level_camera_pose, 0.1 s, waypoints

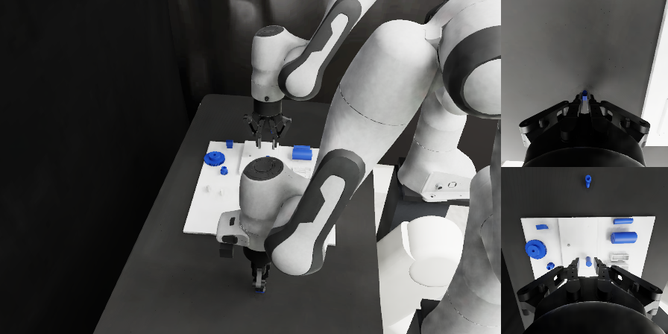R 47 786 1048, 0 100 -3, 99 0 -11, 32. L 23 838 609, 0 100 0, 11 0 99, 9. Camera 880, 0 64 77, 100 0 0
R512696512500600497599500489032 L506710402500600500511500599009

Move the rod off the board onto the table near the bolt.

R513696509500600500599500489032 L506710402500600500511500599000
